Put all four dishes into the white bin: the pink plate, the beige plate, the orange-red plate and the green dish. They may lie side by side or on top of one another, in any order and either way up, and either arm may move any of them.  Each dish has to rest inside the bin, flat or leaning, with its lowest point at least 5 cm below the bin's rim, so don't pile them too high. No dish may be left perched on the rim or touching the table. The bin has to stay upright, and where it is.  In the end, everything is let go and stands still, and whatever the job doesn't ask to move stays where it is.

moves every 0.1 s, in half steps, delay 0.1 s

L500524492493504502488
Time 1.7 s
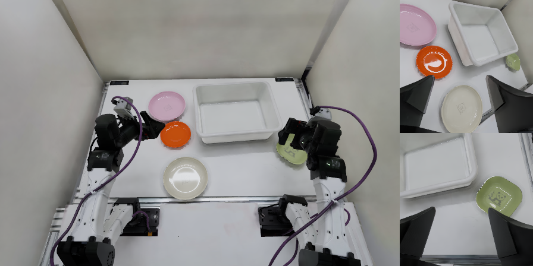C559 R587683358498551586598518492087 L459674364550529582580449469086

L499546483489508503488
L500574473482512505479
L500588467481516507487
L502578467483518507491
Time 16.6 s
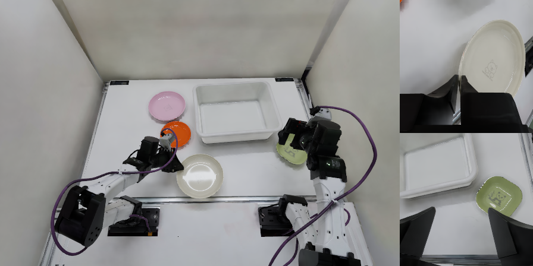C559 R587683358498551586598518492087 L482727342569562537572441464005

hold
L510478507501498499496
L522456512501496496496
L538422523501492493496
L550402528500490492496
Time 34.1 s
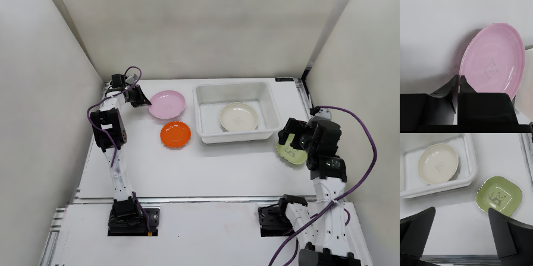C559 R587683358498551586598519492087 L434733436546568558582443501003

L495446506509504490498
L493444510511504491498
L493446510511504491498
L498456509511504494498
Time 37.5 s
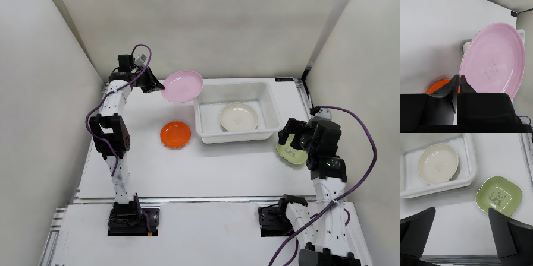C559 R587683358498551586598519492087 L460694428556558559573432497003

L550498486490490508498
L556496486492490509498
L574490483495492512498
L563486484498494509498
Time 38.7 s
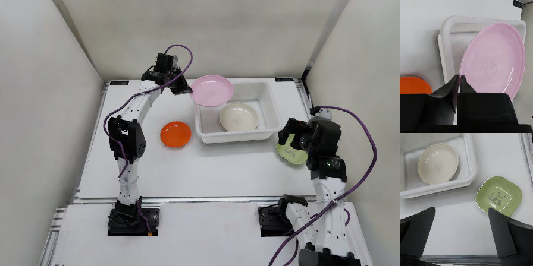C559 R587683358498551586598519492087 L492692421548566557580440502003

L564532504499494513498
L561550507497492516498
L571560507497492519498
L554552511497492516498
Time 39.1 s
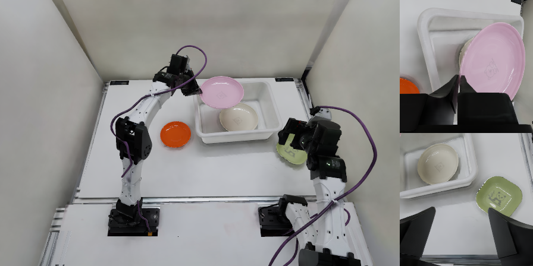C559 R587683358498551586598519492087 L503692419546567558583444501003

L560556505498494514498
L557560503499494516498
L566564508501492517498
L552556511501492514498
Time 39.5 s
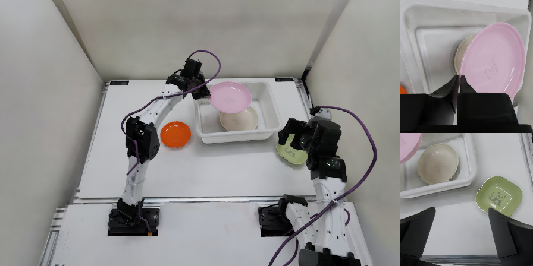C559 R587683358498551586598519492087 L513698418542570558585448501003

L553568507504494514498
L543578503502496515498
L547588505507496517498
L536584511504496514498
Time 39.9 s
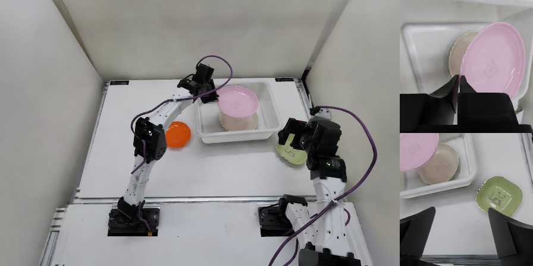C559 R587683358498551586598519492087 L522703416540571558588452500003

L530602508504498514498
L519602509505498512498
L511596512509498511498
L509584514509498508498
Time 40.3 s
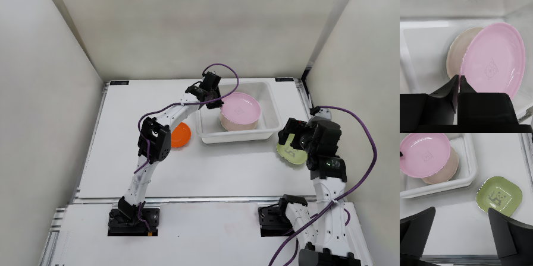C559 R587683358498551586598519492087 L526714414537573558590455499003

L512564516512500505498
L512550519513500504498
L510544519512500505498
L507542517509500505498
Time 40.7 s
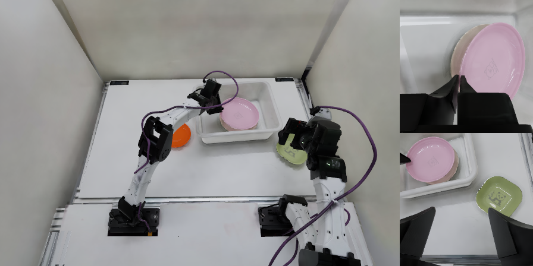C559 R587683358498551586598519492087 L526721414537572559590456498003

L506542514507500507498
L503548511506500508498
L502552507503500508498
L502554507503500508498
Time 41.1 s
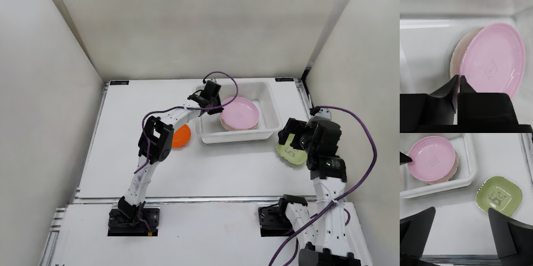C559 R587683358498551586598519492087 L527722415537570560589455498003

L502554507503500508498
L503550508503500508498
L502546507502500510498
L502542507502500510525
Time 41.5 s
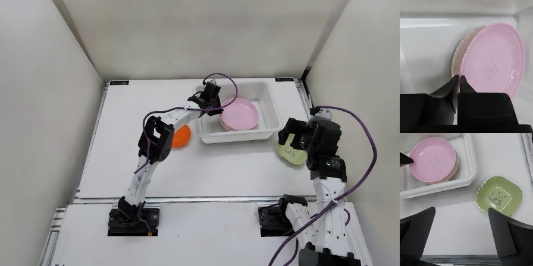C559 R587683358498551586598519492087 L527724415538570561589455497003

L502542507502500510525
L502544507502500510522
L500546506501500511500
L499544501501500511500
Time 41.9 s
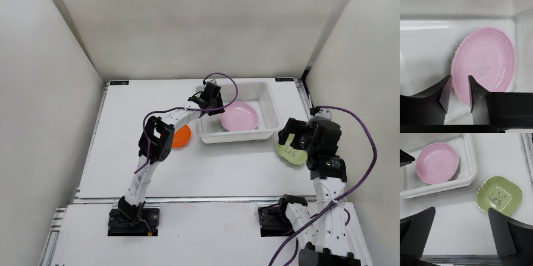C559 R587683358498551586598519492087 L527725416538569561589454497027

L496532502499500510500
L497508503
L497492506
L499488504
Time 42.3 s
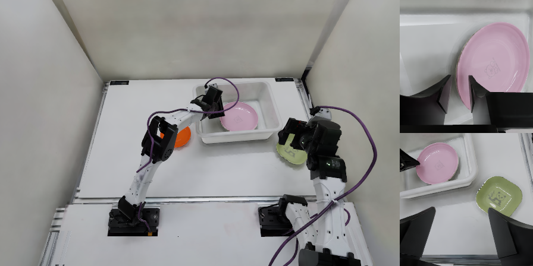C559 R587683358498551586598519492087 L527731416534572560591459497027

L502488504
L500488503
L501492501
L499498499
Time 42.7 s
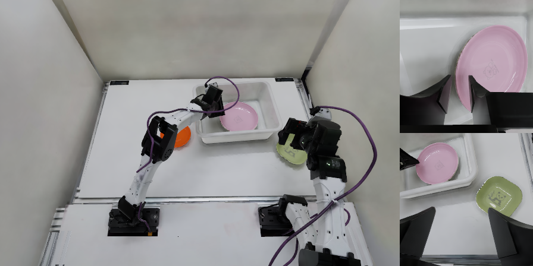C559 R587683358498551586598519492087 L527730416534571562591459496027

L497500497
L497502497
L497500497
hold
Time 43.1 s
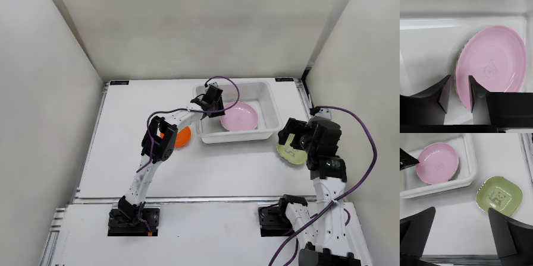C559 R587683358498551586598519492087 L527730416534571561591459497027

hold
hold
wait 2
L501474499500498500500
L505448497499496501500
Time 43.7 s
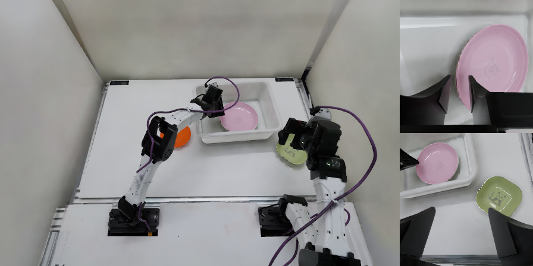C559 R587683358498551586598519492087 L527730416534572561591459497027

L497412495496494502500
L488386489495492503500
L465382476492490503500
L441386464488490505500
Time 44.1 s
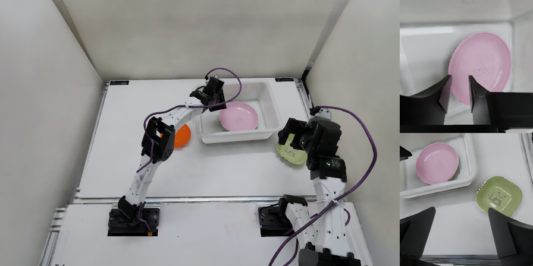C559 R587683358498551586598519492087 L528716418534571562591459497027

L413392457487492502500
L394382456490494496500
L383392465495494490500
L382418467497496489500
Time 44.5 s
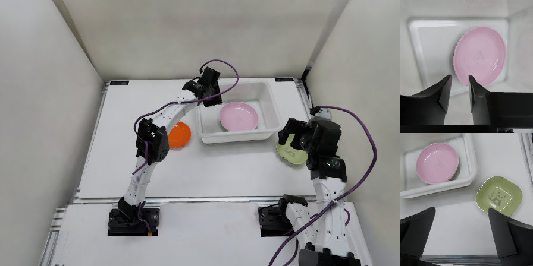C559 R587683358498551586598519492087 L519702413532574559591460502027

L396454466495502490500
L412486467494506489500
L419502470495510488500
L419502473499510486500
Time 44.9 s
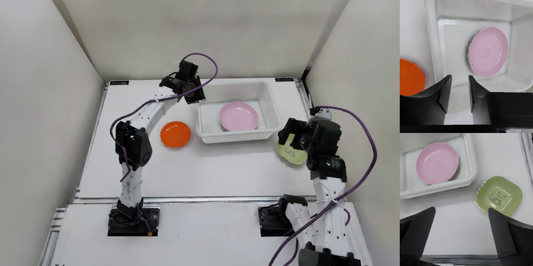C559 R587683358498551586598519492087 L501695408532575558590456507027

L418498478505510483500
L423496482509510481500
L425500481510510480500
L431510484512512481500
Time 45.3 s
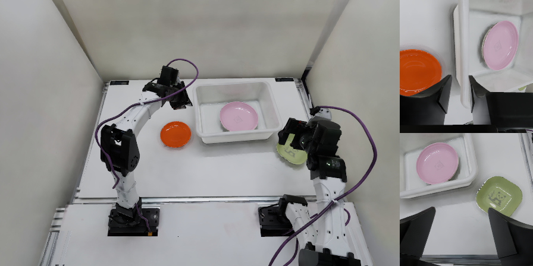C559 R587683358498551586598519492087 L486698404536575555587452508027

L434522484510512482500
L435528482510512482500
L438532482510512482500
L440534483512512481500
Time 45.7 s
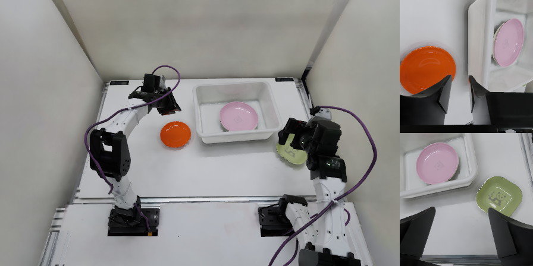C559 R587683358498551586598519492087 L474705401541573554584447508027

L441534485512512481500
L447538484512514481500
L448540483512514481500
L451544483512514481500
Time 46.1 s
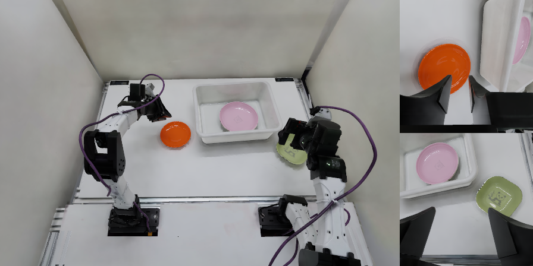C559 R587683358498551586598519492087 L462713399546570554580441508027

L454552480512514481500
L459554482510514482500
L468558482508514483500
L476556484506514484500
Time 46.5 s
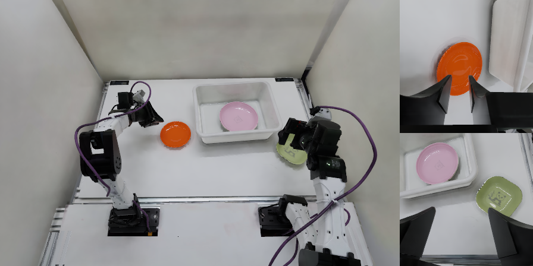C559 R587683358498551586598519492087 L454719397551566555577436505027

L491546484504512487500
L495540482504512487500
L499534483504510487500
L496536483501510487500
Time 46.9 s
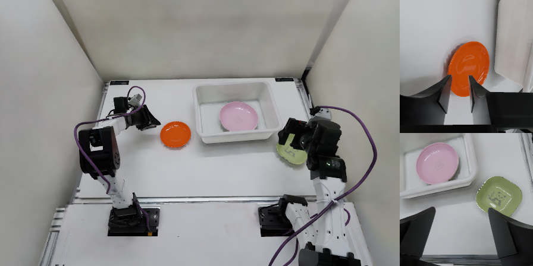C559 R587683358498551586598519492087 L450725397555562555574433502027

L493538481499508489500
L496536480499508489500
L499532480499508489500
L500532479499508489500
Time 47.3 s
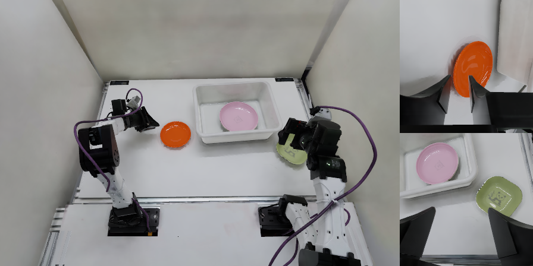C559 R587683358498551586598519492087 L448727397557561555573431501027

L500534479498508487500
L502530477497506489500
L503526479498506490500
L506520478497506492500
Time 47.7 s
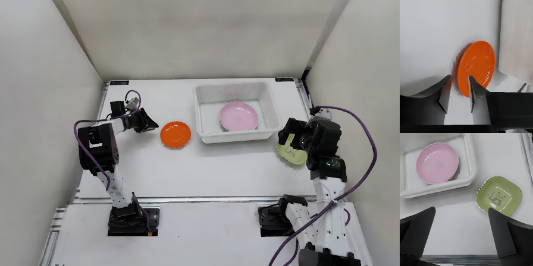C559 R587683358498551586598519492087 L446730397559559555571430500027

L507518480498506493500
L507518480497506492500
L507518480497506492500
L506516481498504493500
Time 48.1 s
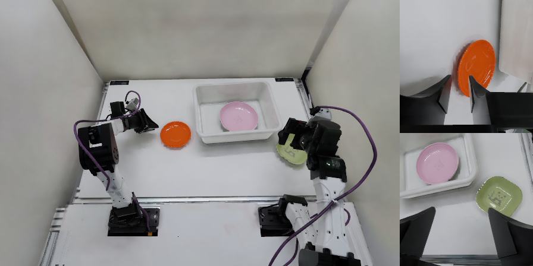C559 R587683358498551586598519492087 L447730396560559555571429499027

L505512488
L504502496
L500496503
L500496503
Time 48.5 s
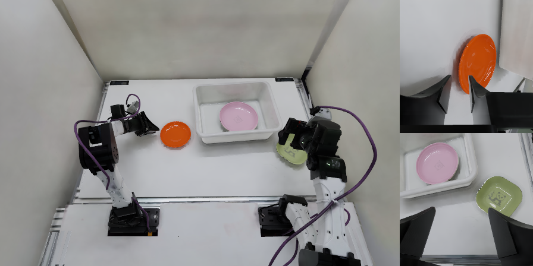C559 R587683358498551586598519492087 L447732394562558553569427499027

hold
hold
hold
L508520497
L517540493
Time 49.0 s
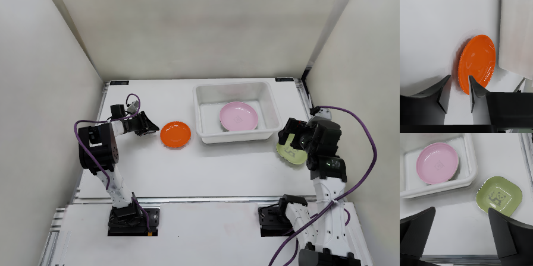C559 R587683358498551586598519492087 L447732394562557553569427498027

L539542492
L556536494
L550516502499498501493
L530504511500496503493
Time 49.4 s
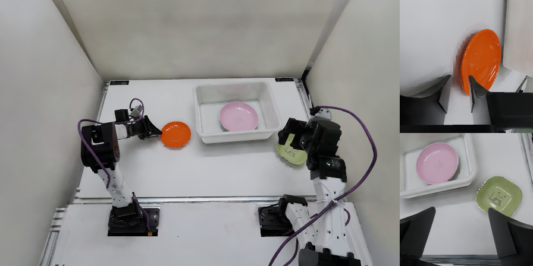C559 R587683358498551586598519492087 L452738392563557552568427497026

L506500514500494503495
L498502511497492503500
L498504509497494503500
L498504509497494503500
